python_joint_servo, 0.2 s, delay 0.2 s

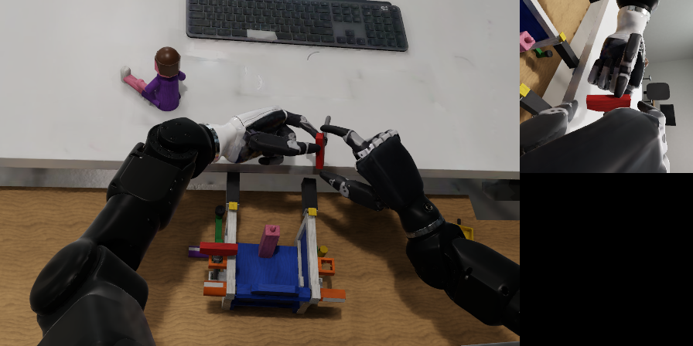R joints -34 -21 51 32 -39 -11 -49, 496 -1 85, 43 84 -33, 34 19 92, 68, tips -22 76 170, -24 157 176, -27 102 120, -46 104 116, -64 103 111. L joints -48 16 -35 43 -32 6 -35, 507 9 94, -27 -96 2, 92 -27 -30, 18, tips -5 94 163, -4 135 174, 7 99 121, 26 105 118, 44 109 116. Camera 8 192 713, 57 -13 -81, -2 -99 14
right.servo_j([-0.600, -0.366, 0.882, 0.554, -0.675, -0.200, -0.850])
right.gripper.move(0.068)
right.move_thumb(-0.022, 0.076, 0.170)
right.move_index(-0.024, 0.157, 0.176)
right.move_middle(-0.027, 0.102, 0.120)
right.move_ring(-0.046, 0.104, 0.116)
right.move_little(-0.064, 0.103, 0.111)
left.servo_j([-0.846, 0.283, -0.612, 0.744, -0.556, 0.099, -0.614])
left.gripper.move(0.018)
left.move_thumb(-0.005, 0.094, 0.163)
left.move_index(-0.004, 0.135, 0.174)
left.move_middle(0.007, 0.099, 0.121)
left.move_ring(0.026, 0.105, 0.118)
left.move_little(0.044, 0.109, 0.116)

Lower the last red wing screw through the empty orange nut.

right.servo_j([-0.612, -0.355, 0.888, 0.574, -0.675, -0.206, -0.855])
right.gripper.move(0.020)
right.move_thumb(-0.022, 0.082, 0.169)
right.move_index(-0.024, 0.148, 0.176)
left.servo_j([-0.844, 0.285, -0.616, 0.733, -0.556, 0.103, -0.608])
left.gripper.move(0.000)
left.move_middle(0.007, 0.099, 0.122)
